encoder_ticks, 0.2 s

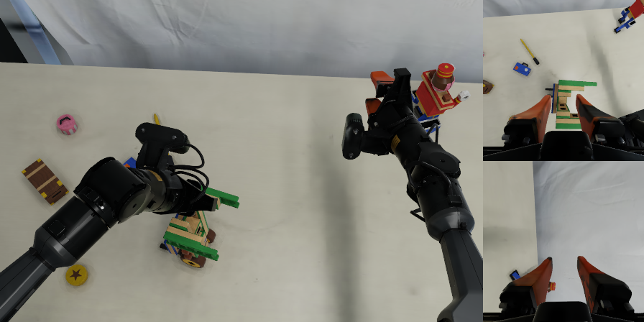R joints -8 94 -65 -84 -13 -6, 487 -255 297, 91 20 -35, 36 1 93, 47. L joints -41 87 -82 2 64 -25, 295 73 260, 37 -21 -90, -26 -96 12, 45. Camera -17 -42 989, 46 2 -89, 4 -100 0
1956,3119,1306,1093,1899,1979,47,1584,3036,1120,2066,2780,1763,45

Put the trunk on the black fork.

1956,3119,1306,1093,1899,1979,46,1649,3039,1097,2046,2791,1695,46
